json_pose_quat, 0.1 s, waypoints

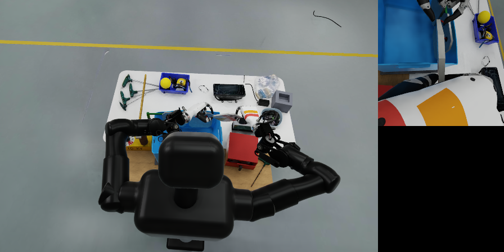R 459 -219 314, 28 66 -69, 94 -5 34, 6, tips -40 134 182, -45 166 201, -47 126 145, -65 132 133, -87 137 128. L 467 -107 300, -5 -92 -39, 99 -10 12, 17, tips 36 110 196, 39 164 208, 41 119 149, 61 124 139, 84 127 136. Camera -169 -10 1284, 50 2 -87, 6 -100 2
{"right": {"position": [0.459, -0.219, 0.314], "rotation": [0.131, -0.623, -0.678, -0.369], "gripper": 0.006, "thumb": [-0.040, 0.134, 0.182], "index": [-0.045, 0.166, 0.201], "middle": [-0.047, 0.126, 0.145], "ring": [-0.065, 0.132, 0.133], "little": [-0.087, 0.137, 0.128]}, "left": {"position": [0.467, -0.107, 0.300], "rotation": [0.407, 0.642, 0.532, -0.374], "gripper": 0.017, "thumb": [0.036, 0.110, 0.196], "index": [0.039, 0.164, 0.208], "middle": [0.041, 0.119, 0.149], "ring": [0.061, 0.124, 0.139], "little": [0.084, 0.127, 0.136]}}

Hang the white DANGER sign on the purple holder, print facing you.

{"right": {"rotation": [0.128, -0.625, -0.676, -0.370], "gripper": 0.000}, "left": {"position": [0.465, -0.118, 0.295], "rotation": [0.405, 0.646, 0.532, -0.369], "gripper": 0.024, "thumb": [0.036, 0.111, 0.196]}}
